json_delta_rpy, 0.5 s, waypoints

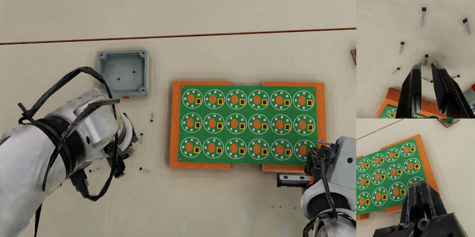R 284 -147 47, 77 -2 -64, -3 -100 -1, 1. L 299 130 14, -1 -1 -100, 89 45 -1, 14. Camera 163 -12 690, 26 9 -96, 1 -100 -8

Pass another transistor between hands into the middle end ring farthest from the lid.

{"right": {"position": {"x": -0.8, "y": 0.3, "z": -2.4}, "rotation": {"roll": 0.0, "pitch": -0.2, "yaw": 0.1}, "grip": 0.00}, "left": {"position": {"x": -0.7, "y": 1.0, "z": -3.6}, "rotation": {"roll": 0.1, "pitch": 0.0, "yaw": 0.1}}}
